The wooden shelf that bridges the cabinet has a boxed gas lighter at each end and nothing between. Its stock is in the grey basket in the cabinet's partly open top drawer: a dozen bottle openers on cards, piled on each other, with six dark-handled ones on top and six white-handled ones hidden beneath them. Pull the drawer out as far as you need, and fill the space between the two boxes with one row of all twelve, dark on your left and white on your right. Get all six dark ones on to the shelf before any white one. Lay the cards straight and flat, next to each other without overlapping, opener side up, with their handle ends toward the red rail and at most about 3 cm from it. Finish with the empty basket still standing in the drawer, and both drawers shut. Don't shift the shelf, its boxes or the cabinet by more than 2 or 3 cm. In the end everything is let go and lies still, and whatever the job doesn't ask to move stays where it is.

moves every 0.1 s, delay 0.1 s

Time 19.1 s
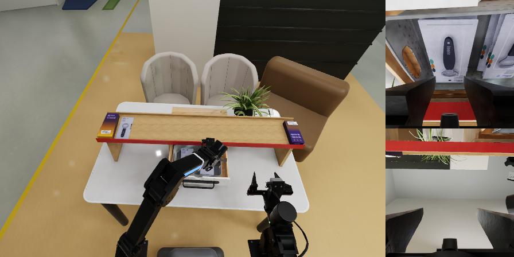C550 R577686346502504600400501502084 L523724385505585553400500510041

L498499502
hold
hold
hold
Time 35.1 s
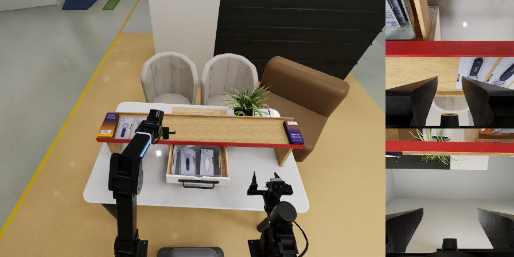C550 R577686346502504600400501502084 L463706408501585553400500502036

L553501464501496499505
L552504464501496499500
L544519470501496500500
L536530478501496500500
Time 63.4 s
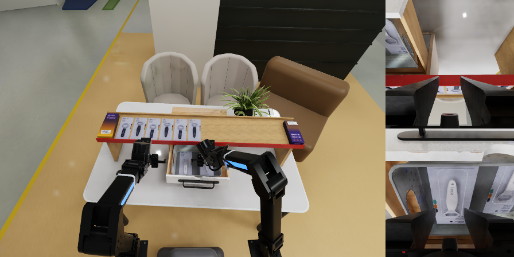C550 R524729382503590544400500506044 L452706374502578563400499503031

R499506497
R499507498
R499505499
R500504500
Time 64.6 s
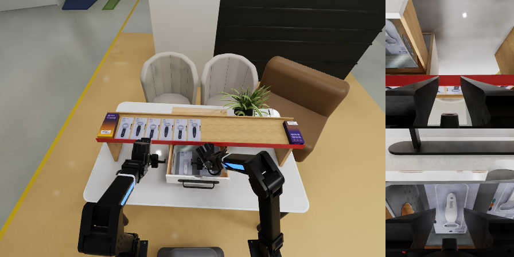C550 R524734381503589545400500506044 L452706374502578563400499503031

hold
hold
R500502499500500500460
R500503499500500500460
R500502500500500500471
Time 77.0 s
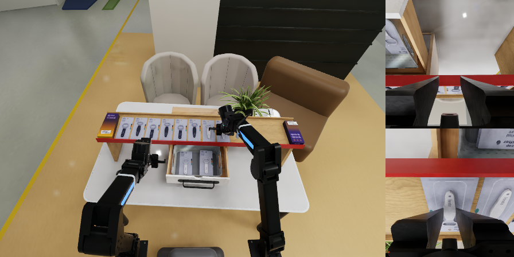C550 R546715420502589545400501504024 L452706374502578563400499503031

R500503499
R500503499
hold
hold
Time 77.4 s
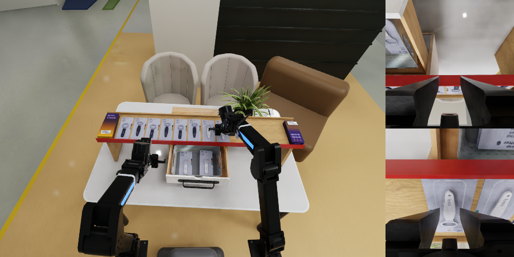C550 R546715420502589545400501504031 L452706374502578563400499503031

R500491496
R499481492
R493474480
R488473471
R477485457499501500506
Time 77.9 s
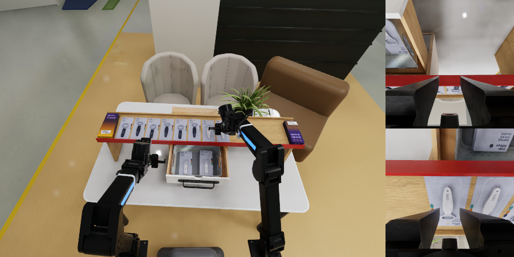C550 R544708416502589545400501503031 L452706374502578563400499503031

R471497447499502500506
R467505445500503501507
R467506449501503501505
R474518462502504501500
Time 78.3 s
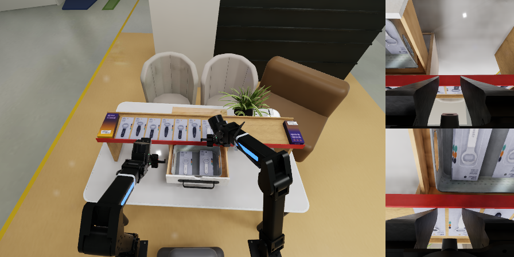C550 R532708395502590543400501502039 L452706374502578563400499503031

R479531472502504500500
R487541486502503500500
R491543495
R495535500
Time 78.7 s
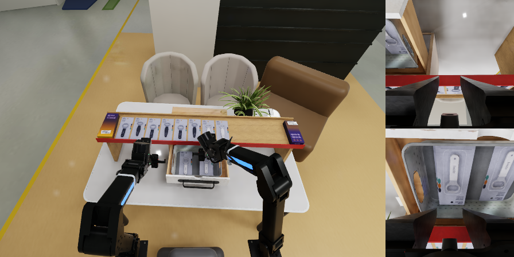C550 R524720384502590543400500504041 L452706374502578563400499503031

R496526500
R497512502
R500504502
R502500501
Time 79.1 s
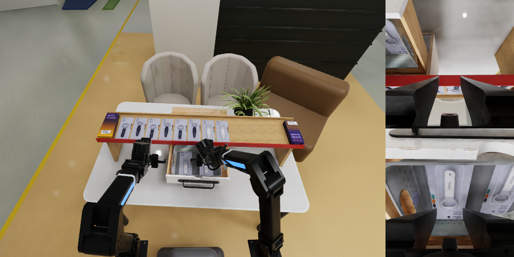C550 R522729383502590544400500504041 L452706374502578563400499503031

R503500501
R503500500
R502500500
hold
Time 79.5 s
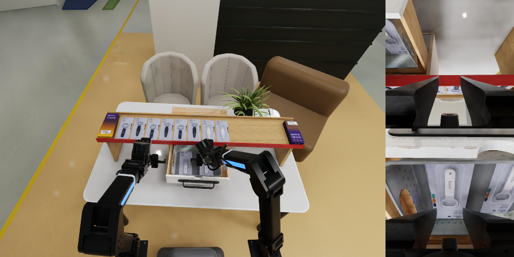C550 R523729383502589545400500505041 L452706374502578563400499503031

hold
hold
R500506496
R500512493
R499518491
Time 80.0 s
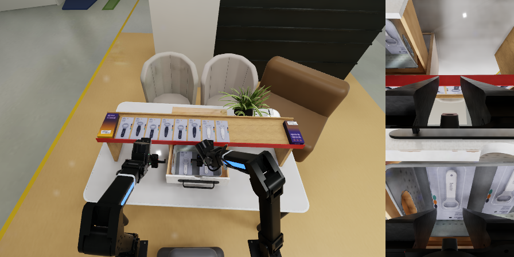C550 R523731383503589545400500505041 L452706374502578563400499503031

R498520492
R498518495
R498515498
R499508500501501500460
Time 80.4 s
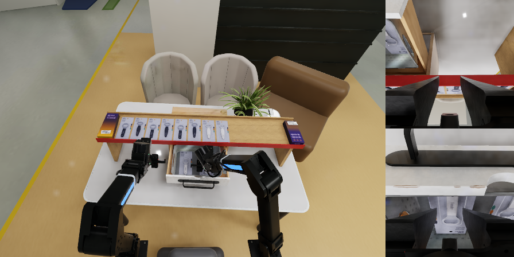C550 R523738380503590544400501505041 L452706374502578563400499503031

R499503500500500500460
R500503498499500499474
R500503497498500499483
R500504497498500499483
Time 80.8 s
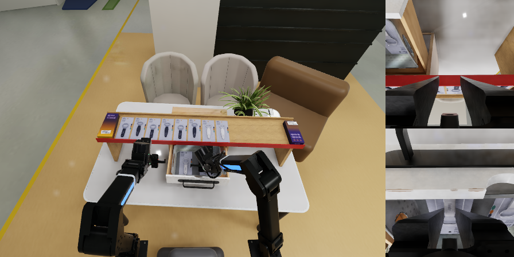C550 R523738380503589546400500506017 L452706374502578563400499503031

R500504497498499499483
R500494498494499500490
R500485498490499500490
R501472497485500501490
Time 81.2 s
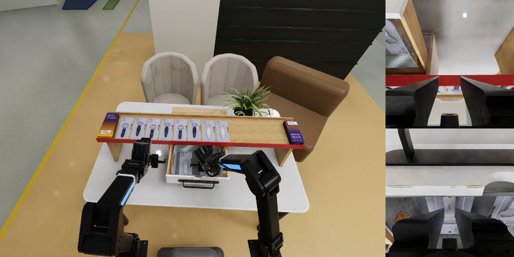C550 R523737380504591542400502506017 L452706374502578563400499503031

R501461498483500502490
R505458486488499501490
R509461472494498500490
R515457470504498500490
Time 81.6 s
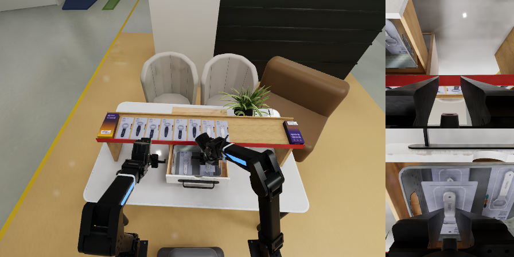C550 R524724377503596527400502505017 L452706374502578563400499503031

R520452476513498501490
R527455495518499500490
R529460511519500499490
R531475531513500499490
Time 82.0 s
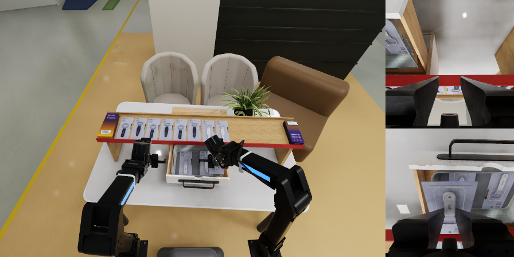C550 R532708369502592539400500503017 L452706374502578563400499503031

R534485545508500499490
R534492555504499500490
R532494558502498501490
R531495559502497501490
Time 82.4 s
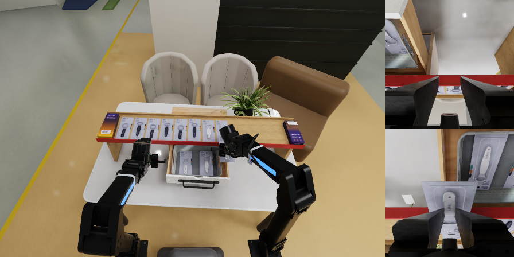C550 R547705386504589544400502506017 L452706374502578563400499503031

R532496558501497501490
R531495555501497501490
R530496553
R523504540500497501490
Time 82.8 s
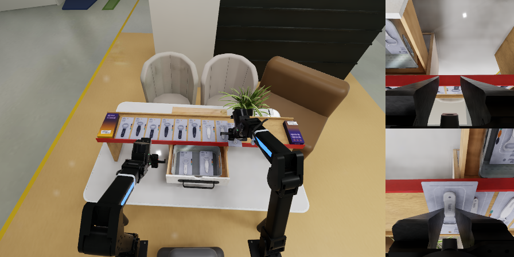C550 R560706408503590544400501506017 L452706374502578563400499503031

R516513529
R506517516
R501517509
R499506507503499500490
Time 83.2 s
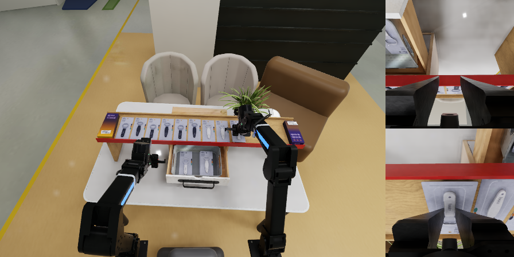C550 R566712417503591542400501505017 L452706374502578563400499503031

R499499506503499500490
R499495506503499500490
R499495505503499500490
R499495505503500501490
R499495505
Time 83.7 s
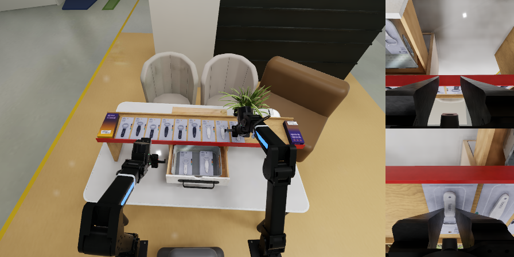C550 R566714417503591542400501504017 L452706374502578563400499503031

R499496503
R499497502
R499497501
hold
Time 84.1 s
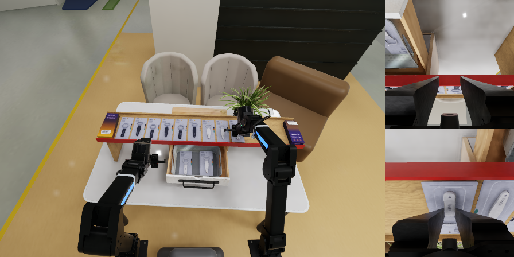C550 R566714418502590544400500504018 L452706374502578563400499503031

hold
hold
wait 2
R501504500
R501508500
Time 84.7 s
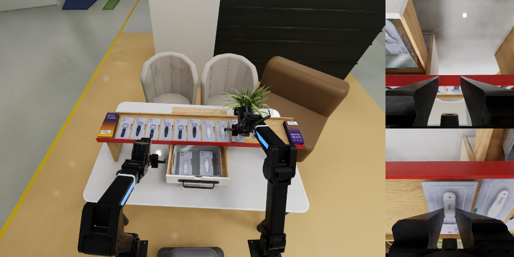C550 R565714418502590544400500504018 L452706374502578563400499503031

R501507500500499500515
R500503501500500499515
R500501501500500499512
hold
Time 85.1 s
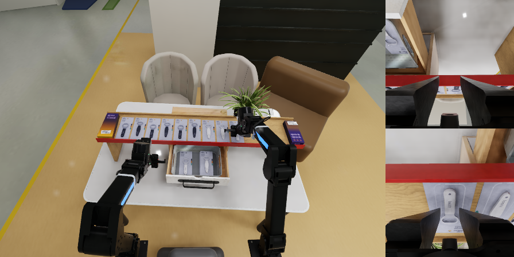C550 R566715418501589545400500504030 L452706374502578563400499503031

hold
hold
hold
R500492496
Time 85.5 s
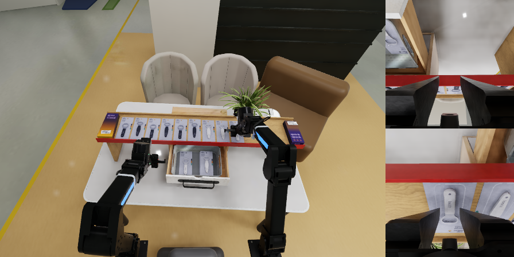C550 R566715418502589545400500504031 L452706374502578563400499503031

R499483493
R490475485
R482472479
R466484468499500501505
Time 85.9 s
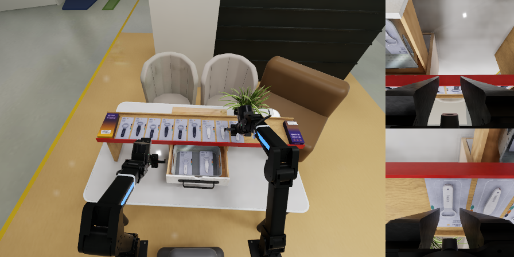C550 R564708415502589545400501503031 L452706374502578563400499503031

R456497461498501501505
R449503458499501501506
R448501459
R452506463501503501505
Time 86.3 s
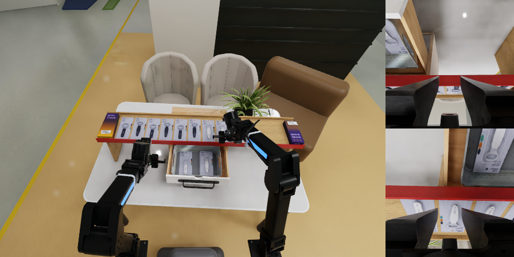C550 R546706400501590543400501501038 L452706374502578563400499503031

R456513466501504501500
R467528476500504501500
R476537485501503500500
R484543494501503500500
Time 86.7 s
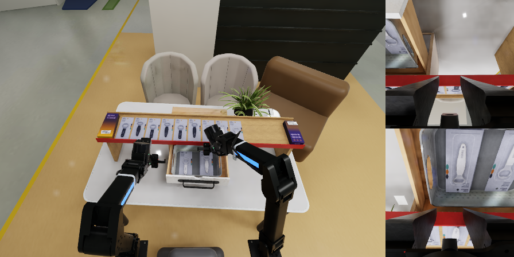C550 R529714387501590543400500502041 L452706374502578563400499503031

R488545496
R491535499
R494526499
R497512501
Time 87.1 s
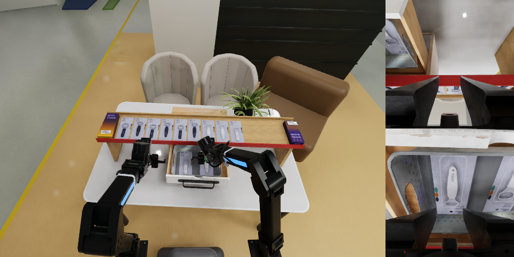C550 R524729385502590543400500503041 L452706374502578563400499503031

R500504500
hold
R502500500
R502500499
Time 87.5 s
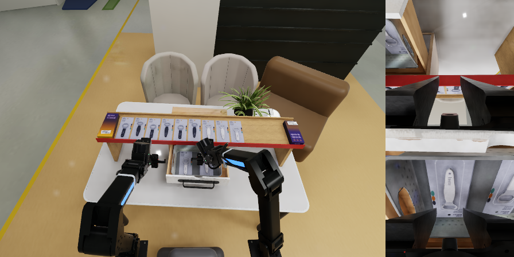C550 R523731385502590544400500504041 L452706374502578563400499503031

R502500499
R502500499
hold
hold
hold
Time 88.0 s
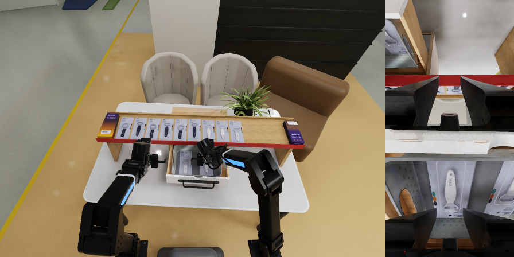C550 R524731385502590544400500504041 L452706374502578563400499503031

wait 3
R500506496
R500513493
R498518491
R497520492
R498519495
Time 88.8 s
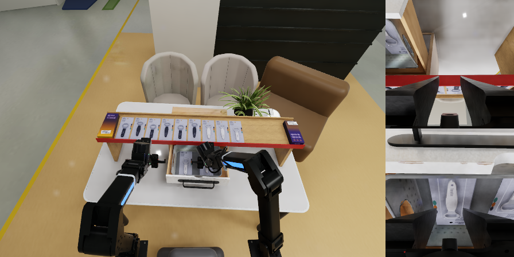C550 R524736382502590544400501504041 L452706374502578563400499503031

R499516499501500500500
R499509501501500500460
R500504501501500500460
R501503499500499499473
